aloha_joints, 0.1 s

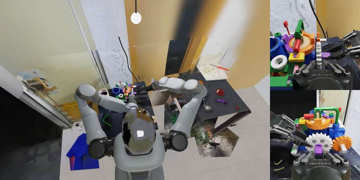R joints -143 -59 66 78 91 19 -43, 536 -24 89, 5 86 -51, 100 -8 -3, 22. L joints 143 70 -84 -120 -134 -26 -70, 505 9 100, 77 -5 -63, -7 -100 -2, 24. Camera -173 16 1247, 54 -3 -84, -8 -100 -2
[2.495, 1.217, -1.465, -2.094, -2.331, -0.462, -1.228, 0.24, -2.492, -1.034, 1.149, 1.356, 1.587, 0.334, -0.759, 0.21]

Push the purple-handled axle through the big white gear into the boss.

[2.495, 1.217, -1.465, -2.094, -2.331, -0.462, -1.228, 0.25, -2.492, -1.034, 1.149, 1.356, 1.587, 0.334, -0.759, 0.07]
